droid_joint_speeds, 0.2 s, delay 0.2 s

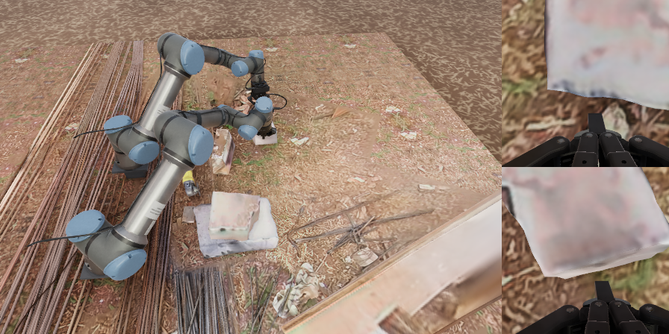R joints -41 -150 -57 -44 101 -29, 651 373 79, 7 36 -93, 98 -20 -1, 0. L joints -47 -137 -74 -67 78 123, 651 596 87, 4 -24 -97, -99 -16 0, 0. Camera 480 -802 1145, 6 67 -74, 100 -9 0

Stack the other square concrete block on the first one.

[0.02, -0.01, 0.02, 0.00, 0.00, 0.02, 1.00, -0.02, 0.01, -0.05, 0.04, 0.00, -0.02, 1.00]
